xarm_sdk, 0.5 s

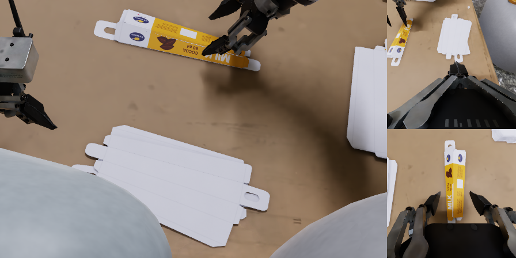R 607 58 35, 5 50 -86, 99 -11 0, 68. L 377 260 88, -3 -67 -74, -100 6 -1, 0. Camera -50 191 844, 51 -12 -85, 7 -98 18
right.set_servo_cartesian([606.7, 58.3, 35.4, -179.7, -30.3, 83.4])
right.set_gripper_position(626)
left.set_servo_cartesian([377.3, 260.3, 87.8, -179.3, -41.9, -93.6])
left.set_gripper_position(0)

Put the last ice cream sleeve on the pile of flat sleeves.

right.set_servo_cartesian([607.4, 58.7, 15.6, -179.9, -30.4, 83.6])
right.set_gripper_position(632)
left.set_servo_cartesian([377.3, 260.3, 87.9, -179.3, -41.9, -93.8])
